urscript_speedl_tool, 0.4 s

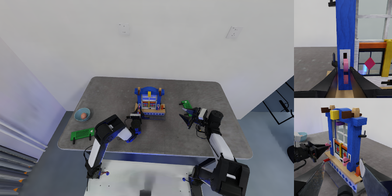R 232 647 419, -80 13 58, 59 3 81, 49. L -51 767 527, 4 1 100, 100 -1 -4, 17. Camera 890, 1 77 64, 100 -1 0

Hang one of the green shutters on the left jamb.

speedl(in_tool([0.000, 0.000, 0.000, 0.00, 0.00, 0.00]), a=5) # right
rq_move(112) # right
speedl(in_tool([0.000, -0.001, -0.025, -0.01, 0.00, 0.00]), a=5) # left
rq_move(203) # left
